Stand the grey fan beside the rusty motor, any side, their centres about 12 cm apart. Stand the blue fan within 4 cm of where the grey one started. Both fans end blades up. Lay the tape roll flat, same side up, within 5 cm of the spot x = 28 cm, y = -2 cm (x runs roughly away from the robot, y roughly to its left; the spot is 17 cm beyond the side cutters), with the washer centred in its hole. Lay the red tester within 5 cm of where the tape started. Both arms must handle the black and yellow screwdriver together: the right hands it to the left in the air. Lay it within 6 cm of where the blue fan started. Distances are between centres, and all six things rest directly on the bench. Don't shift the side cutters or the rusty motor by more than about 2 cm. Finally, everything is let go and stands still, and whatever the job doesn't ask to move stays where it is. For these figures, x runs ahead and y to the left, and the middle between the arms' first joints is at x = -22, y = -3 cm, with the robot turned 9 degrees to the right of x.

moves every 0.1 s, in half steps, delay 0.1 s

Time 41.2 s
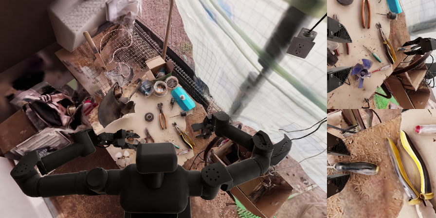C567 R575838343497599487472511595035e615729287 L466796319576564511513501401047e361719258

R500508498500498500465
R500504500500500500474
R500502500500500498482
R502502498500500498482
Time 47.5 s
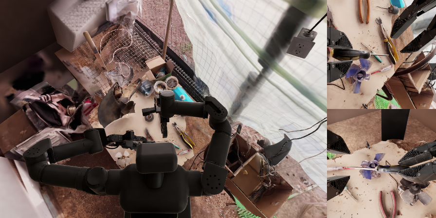C567 R506797331502582442483557580042e567718328 L472806318577564507509499400024e363722269

R524498502e514474497 L381488488502512502490
R510500499e502474500 L369486484502512502490
R504500504 L359490493502512504490
L358492497502514504490
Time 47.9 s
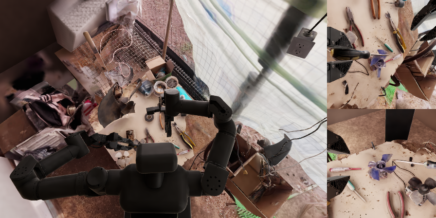C567 R509796332502582442483557580042e571715327 L447803314577564498498499400024e361718253

L361504517502512504490
L366514533502510504490
Re498486500 L398538537502508504490
Re496482500 L426560531502506502490
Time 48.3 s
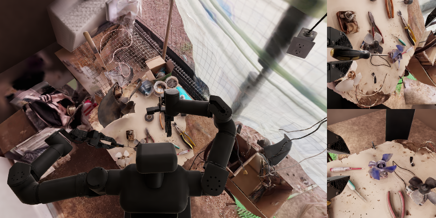C567 R509797331502581442483557580042e570714327 L422806318575566492489501401024e361719253

R502500504 L459578515
L478590503
L494594494
L495594490
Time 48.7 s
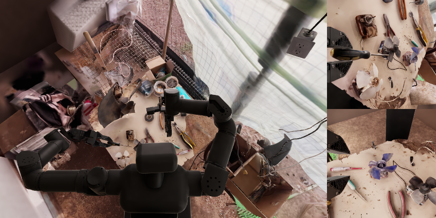C567 R509797332503582442483557580042e570713327 L417822321575565492488502401024e362723267

L495578490
L495560490
L498538494
Re498486500 L500526494
